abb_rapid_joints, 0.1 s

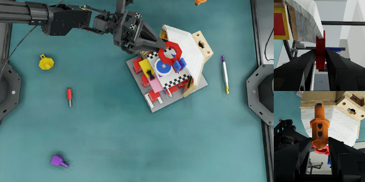R joints -48 -1 -6 26 96 71, 193 -164 292, -32 31 -90, -49 -86 -13, 22. L joints 26 14 25 -121 55 49, 80 -57 224, -34 -94 -2, 1 -2 100, 12. Camera -158 14 784, 21 -3 -98, 0 -100 3
T_ROB_R: MoveAbsJ [-48.4,-1.1,-5.6,25.7,95.9,71.1], vmax, fine, tool0;
T_ROB_R: g_MoveTo 21.6;
T_ROB_L: MoveAbsJ [25.7,14.1,25.2,-121.4,55.5,49.2], vmax, fine, tool0;
T_ROB_L: g_MoveTo 11.8;

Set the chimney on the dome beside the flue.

T_ROB_R: g_MoveTo 0.0;
T_ROB_L: MoveAbsJ [25.7,14.8,25.3,-122.1,56.0,50.5], vmax, fine, tool0;
T_ROB_L: g_MoveTo 0.0;
